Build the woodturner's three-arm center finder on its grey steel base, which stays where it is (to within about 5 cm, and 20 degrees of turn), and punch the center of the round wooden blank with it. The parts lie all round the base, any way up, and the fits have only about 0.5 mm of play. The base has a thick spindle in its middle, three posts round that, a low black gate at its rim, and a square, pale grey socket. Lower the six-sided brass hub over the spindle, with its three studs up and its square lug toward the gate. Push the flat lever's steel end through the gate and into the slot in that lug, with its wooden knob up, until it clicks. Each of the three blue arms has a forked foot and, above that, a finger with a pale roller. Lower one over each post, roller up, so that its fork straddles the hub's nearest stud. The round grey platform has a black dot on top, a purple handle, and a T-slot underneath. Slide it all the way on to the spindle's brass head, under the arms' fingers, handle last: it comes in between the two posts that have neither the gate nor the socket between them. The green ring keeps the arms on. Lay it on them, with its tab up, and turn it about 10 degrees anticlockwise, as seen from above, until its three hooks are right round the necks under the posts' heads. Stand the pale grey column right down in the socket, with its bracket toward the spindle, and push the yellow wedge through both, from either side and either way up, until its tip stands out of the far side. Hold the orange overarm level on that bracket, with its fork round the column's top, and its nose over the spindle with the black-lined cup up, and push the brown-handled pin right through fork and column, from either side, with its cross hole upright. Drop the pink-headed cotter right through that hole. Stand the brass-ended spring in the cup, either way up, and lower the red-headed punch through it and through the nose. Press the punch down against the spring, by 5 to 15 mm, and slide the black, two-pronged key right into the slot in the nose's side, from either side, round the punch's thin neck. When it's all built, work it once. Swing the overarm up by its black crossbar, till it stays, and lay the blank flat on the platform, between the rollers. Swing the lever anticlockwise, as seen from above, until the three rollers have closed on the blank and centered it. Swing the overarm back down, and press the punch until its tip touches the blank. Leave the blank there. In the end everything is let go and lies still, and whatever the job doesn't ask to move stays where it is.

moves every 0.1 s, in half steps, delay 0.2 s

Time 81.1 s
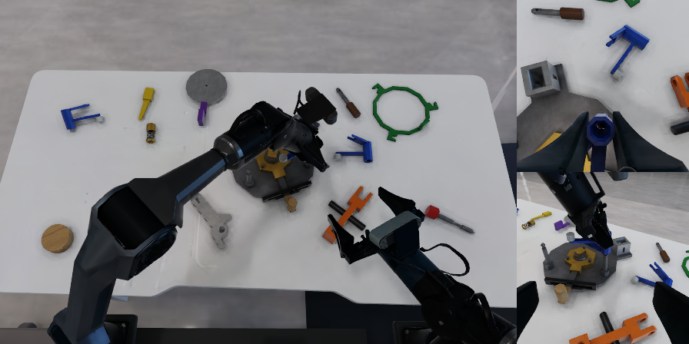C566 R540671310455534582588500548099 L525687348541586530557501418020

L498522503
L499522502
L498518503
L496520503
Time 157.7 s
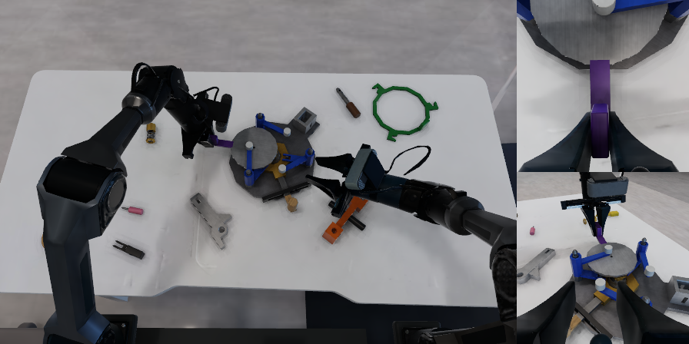C566 R522678330417535543546500589034 L470701358526597498483502401012

L513506498
L514506496
L514508496
L515508497
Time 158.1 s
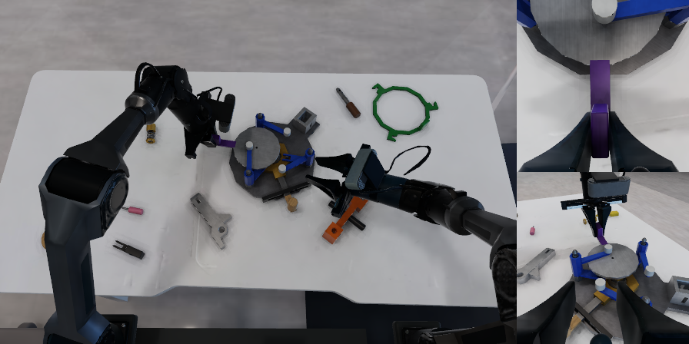C566 R522678330417535543546500589034 L471701358525597498483502402012

L515508497
L515508497
L521508496
L524508495
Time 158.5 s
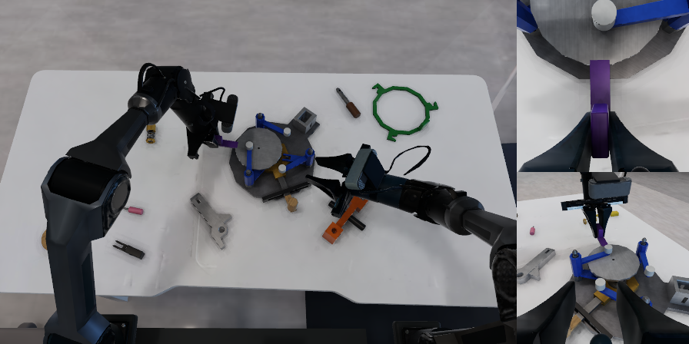C566 R522678330417535543546500589034 L472701357525597498482502402012

L528508495
L529506498
L526506498
L524506497
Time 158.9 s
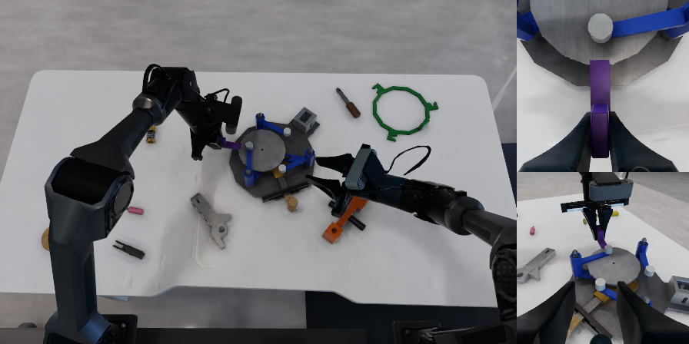C566 R522678330417535543546500589034 L475701356524597497482502402012

L524506497
L527506497
L530506496
L534506496
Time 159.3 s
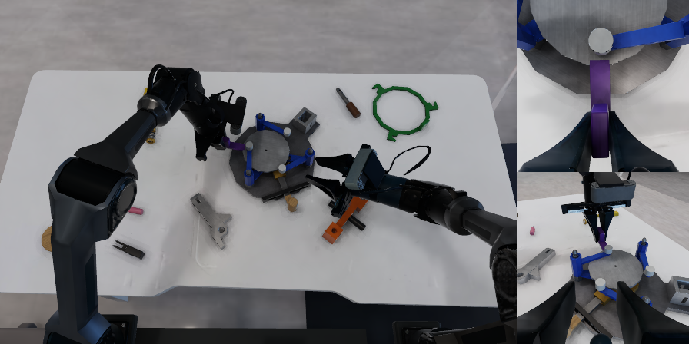C566 R522678330417535543546500589034 L476701356524597497483501401012

L532506495
L532508495
L532506495
L532506495498502495490
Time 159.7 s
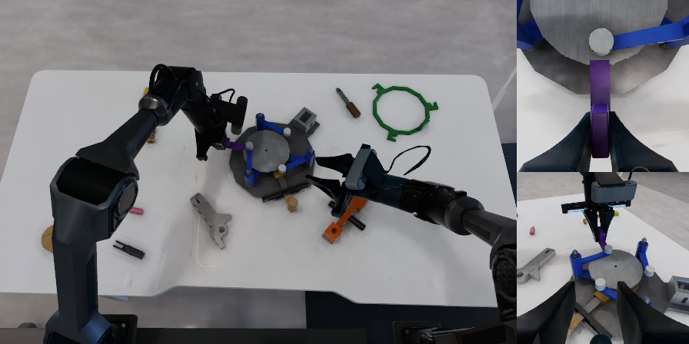C566 R522678330417535543546500589034 L476701356523597497483501401012

L532508495498502495490
L533508493
L500500500500500500490
hold
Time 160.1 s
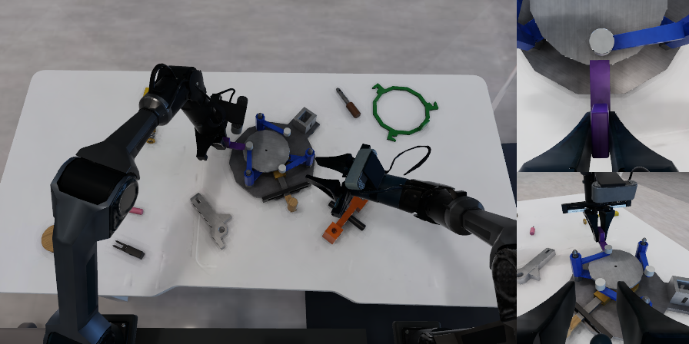C566 R522678330417535543546500589034 L476701356523597496483500402012

L504502500
L505502503
L503504504
L500506504503498495490
L499508506503498495490
L498512503501498494490
L496510503
L494508503
L492506502
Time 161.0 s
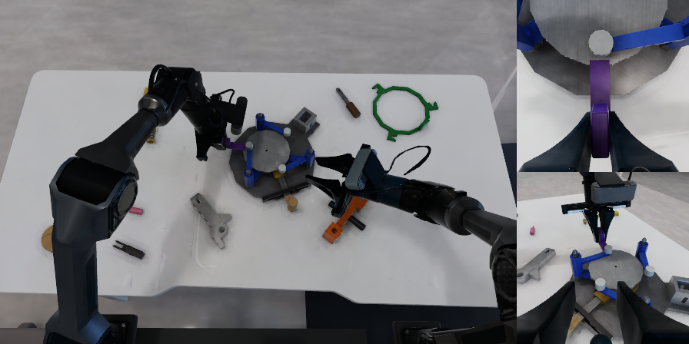C566 R522678330417535543546500589034 L476701356525597496483501402012

L495506502
L497506501
L499506502
L499506502
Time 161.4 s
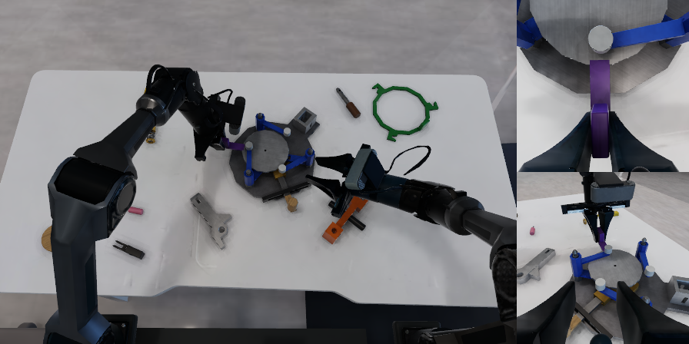C566 R522678330417535543546500589034 L476701356525597496483501402012

L499506502
L499504502
L499504502
hold
hold
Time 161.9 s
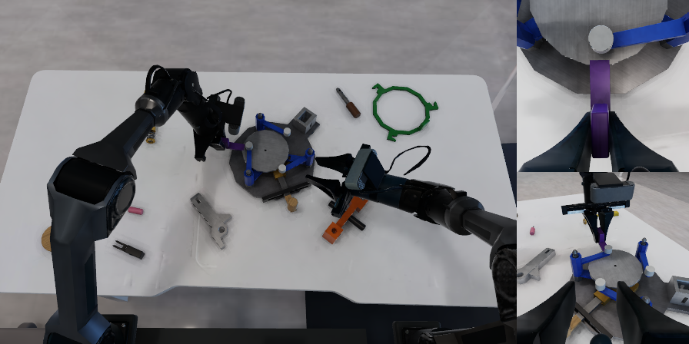C566 R522678330417535543546500589034 L476702356526596497483501402012

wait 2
L504504500
L510504499
L514504499500502500490
L517504498
L520504497
L525504496
L527504497
L527504497
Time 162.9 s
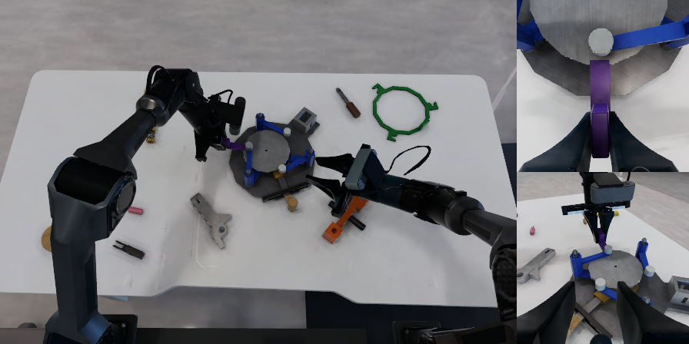C566 R522678330417535543546500589034 L477702356526596497483501402012

L527504497
L523504497
L520504497
L517504498
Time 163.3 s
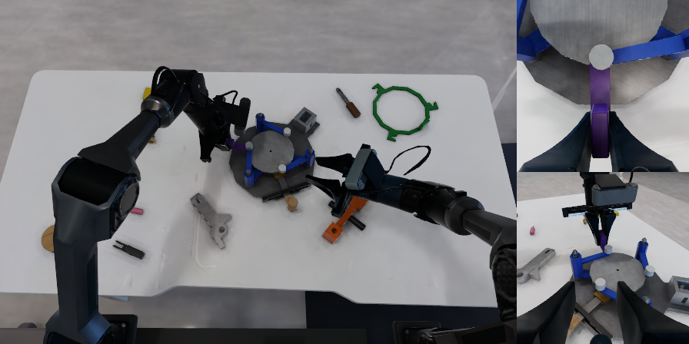C566 R522678330417535543546500589034 L479702356526596497482502402012

L512504500
L510504499
L510504499
L510504499
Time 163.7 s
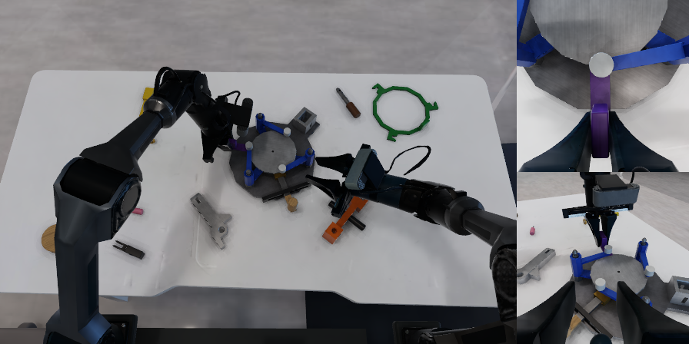C566 R522678330417535543546500589034 L480702356526596497482502402012

L510504499
L507504499
L507504499
L509504500
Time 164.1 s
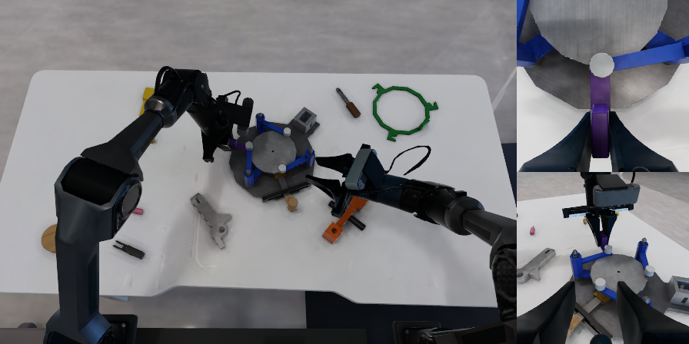C566 R522678330417535543546500589034 L480702356526597497482501402012

R516502529506508494513 L506504501500500500516
R531506559512518486513 L504502500500500500516
R552508588517528477507 L503502499500500500512
R566514603517536473500 L503498495
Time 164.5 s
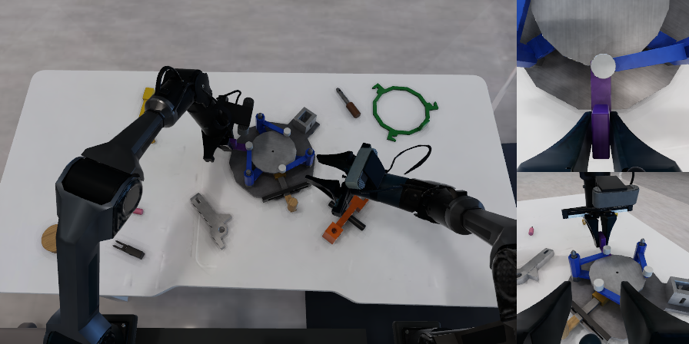C566 R524677333418535546548496588046 L480702356525597497483502401026

R586518617516542468500 L498488495
R600520624513546464500 L497476494
R616520624511550460500 L500450488500502488500
R626520618506552460500 L502426485501500478500
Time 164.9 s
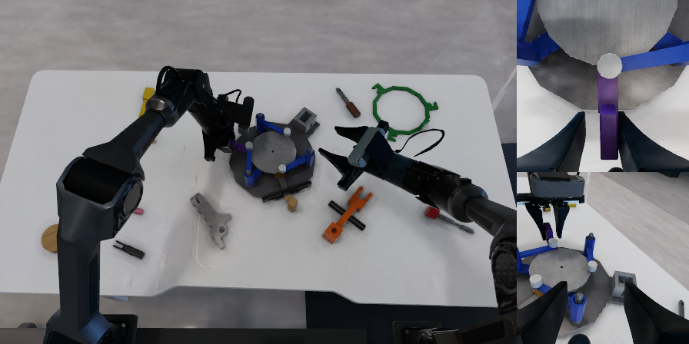C566 R535678351436540565562477575047 L480702357526597498484503401027

R639522607502552460500 L506388476506496460500
R645524597496552459500 L508368470508494449500
R654526581488552459500 L498376462506486439500
R659530568481552460500 L493390459502480435500
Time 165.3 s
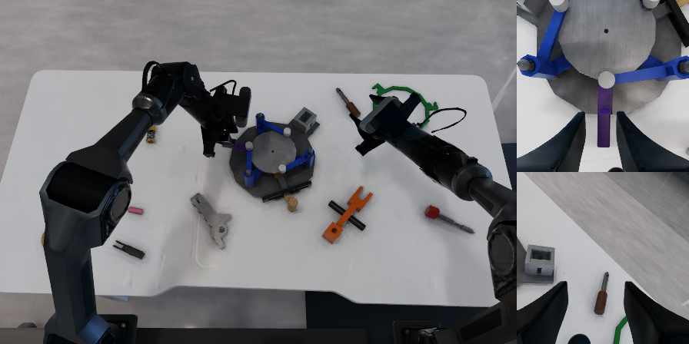C566 R556679370466547582573458554047 L483687354542591501487507401027

R665536546470552463500 L488426464497478439500
R666542530461552467500 L485452469493476446500
R655550506449548476500 L482474479492478457500
R640556486438542484500 L479484484493478464500
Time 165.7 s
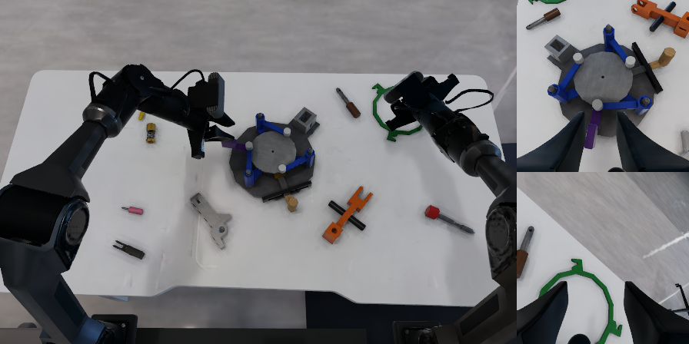C566 R582681381502559581576446537047 L483673349570571508504507400027

R598562463430526502500 L481488489497482473500
R566562452427516512500 L483492490497484480500
R523552446432498524500 L486492492500492488500
R492542448438488534500 L488492493501496494500
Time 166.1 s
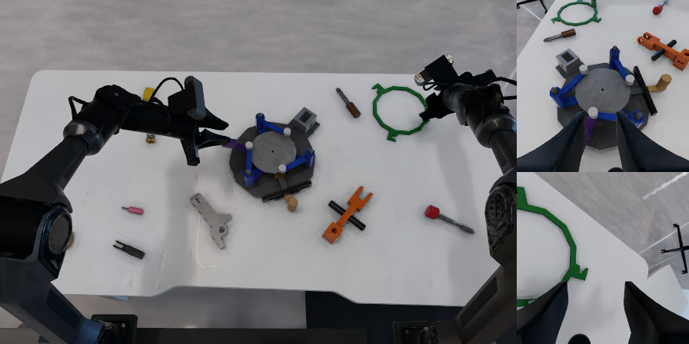C566 R603688379519581555580455539047 L481672347579560515518501402027

R469526453449478538500 L490492494
R455516457459474541500 L492492493
R454516468469474535500 L492492493
R458518477476476530500 L492494493
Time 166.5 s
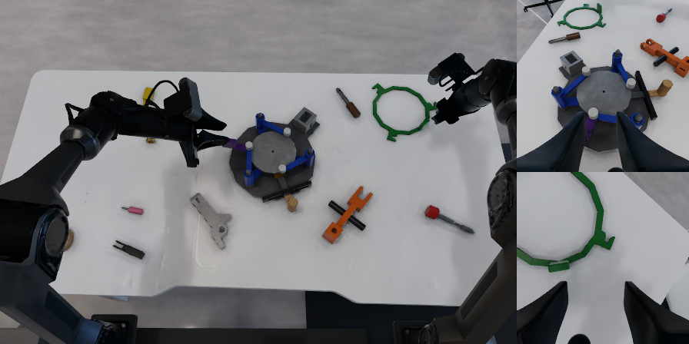C566 R601691373500595531582483554047 L481672347580558516520500402027

R469530485484484521500 L494494494
R477538492490492513500 L497496494
R485532494494496506500 L498498495
R490522494495498504500 L500498496
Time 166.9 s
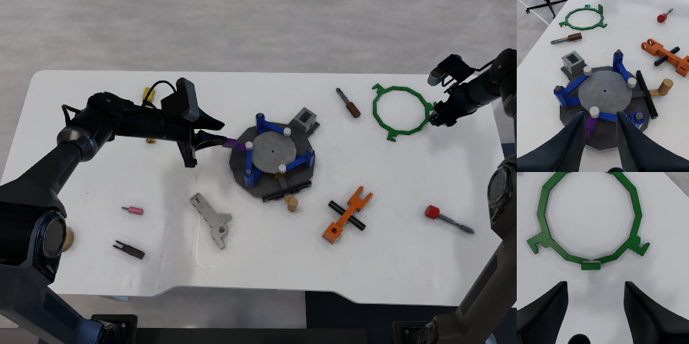C566 R597694371486596522578497562047 L479671347580558518521501402027

R493516496
R493514496
R493514496
R493514496
